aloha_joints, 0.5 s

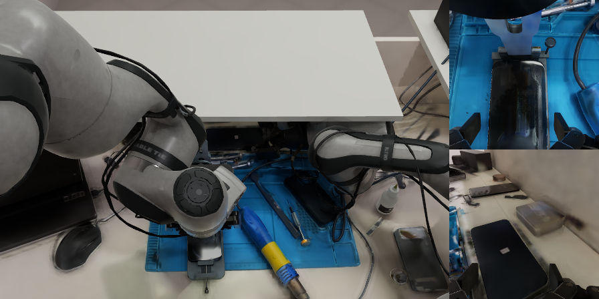R joints -54 91 60 -112 -34 178 -70, 661 -73 15, 39 79 -47, 90 -44 0, 89. L joints -26 17 -5 -144 86 167 -118, 388 44 28, 37 2 -93, 4 -100 -1, 89. Camera -62 1 838, 64 0 -77, 0 -100 0
[-0.452, 0.298, -0.086, -2.513, 1.507, 2.914, -2.052, 1.00, -0.942, 1.585, 1.044, -1.952, -0.598, 3.104, -1.225, 1.00]

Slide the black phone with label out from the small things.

[-0.457, 0.323, -0.073, -2.493, 1.560, 2.926, -2.102, 0.55, -0.917, 1.572, 1.042, -1.947, -0.489, 3.115, -1.318, 0.55]
